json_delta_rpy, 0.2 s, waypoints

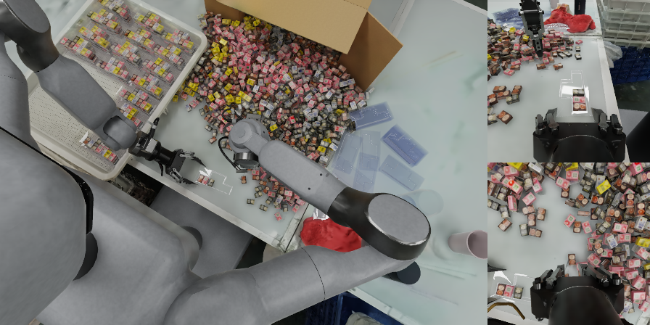R 344 -96 47, 1 0 -100, 40 -91 1, 26. L 239 35 9, 12 -76 -64, -99 -14 -1, 66. Camera 142 -197 1007, 20 12 -97, 51 -86 0

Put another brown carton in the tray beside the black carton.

{"right": {"position": {"x": 2.3, "y": -3.0, "z": -9.3}, "rotation": {"roll": 0.0, "pitch": 0.4, "yaw": -0.2}, "grip": 0.30}, "left": {"position": {"x": 1.0, "y": -0.1, "z": 0.2}, "rotation": {"roll": 0.0, "pitch": 0.4, "yaw": 0.7}, "grip": 0.70}}
